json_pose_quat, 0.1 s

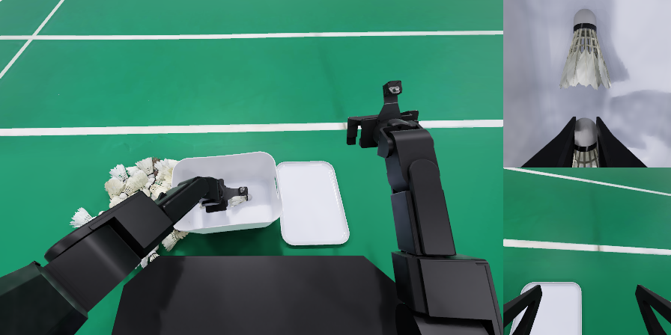R 601 -281 369, 83 -11 -54, -2 -98 17, 99. L 520 129 55, 25 -9 -96, -96 -13 -24, 20. Base. Camera 219 24 798, 50 0 -86, 0 -100 0
{"right": {"position": [0.601, -0.281, 0.369], "rotation": [0.081, 0.878, 0.034, 0.471], "gripper": 0.099}, "left": {"position": [0.520, 0.129, 0.055], "rotation": [0.051, -0.741, 0.658, -0.124], "gripper": 0.020}, "base": [0.000, 0.000, 0.000]}

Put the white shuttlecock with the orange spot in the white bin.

{"left": {"position": [0.518, 0.131, 0.040], "rotation": [0.054, -0.742, 0.657, -0.119]}}
